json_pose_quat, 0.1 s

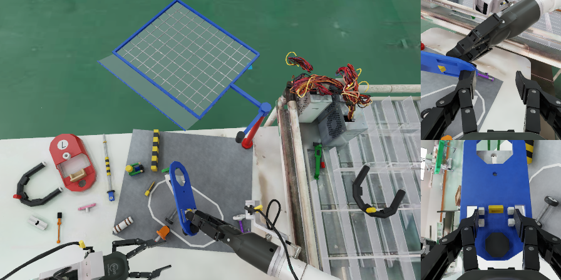R 494 42 182, 44 82 -37, 13 -47 -87, 46. L 395 107 241, 27 -93 -26, -92 -33 20, 52. Camera 447 23 918, 34 -3 -94, 3 -100 4
{"right": {"position": [0.494, 0.042, 0.182], "rotation": [0.513, -0.826, 0.060, -0.227], "gripper": 0.046}, "left": {"position": [0.395, 0.107, 0.241], "rotation": [0.414, 0.683, -0.405, 0.446], "gripper": 0.052}}

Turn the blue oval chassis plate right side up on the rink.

{"right": {"position": [0.478, 0.046, 0.200], "rotation": [0.563, -0.801, 0.104, -0.176], "gripper": 0.000}, "left": {"position": [0.397, 0.108, 0.242], "rotation": [0.412, 0.683, -0.405, 0.447], "gripper": 0.053}}
